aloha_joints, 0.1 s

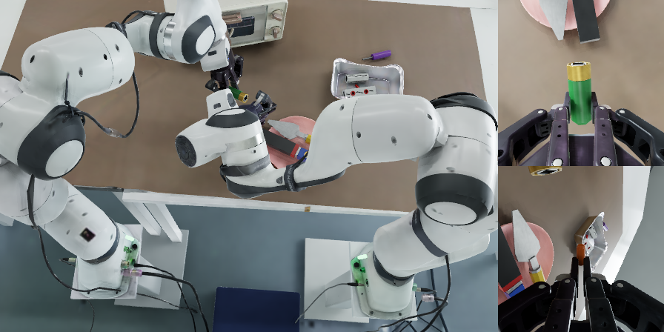R joints 14 5 59 -122 -57 90 36, 338 -40 182, 66 -51 -55, 50 -25 83, 7. L joints -38 -3 0 -126 -20 123 102, 409 71 130, -15 -25 -96, -82 57 -2, 26. Camera -223 -1 1111, 38 1 -92, 7 -100 2
[-0.667, -0.052, 0.006, -2.190, -0.358, 2.154, 1.783, 0.30, 0.238, 0.094, 1.030, -2.131, -0.997, 1.579, 0.625, 0.08]

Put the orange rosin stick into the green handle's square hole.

[-0.667, -0.052, 0.006, -2.190, -0.358, 2.154, 1.783, 0.00, 0.319, 0.306, 1.008, -2.015, -1.118, 1.435, 0.592, 0.00]
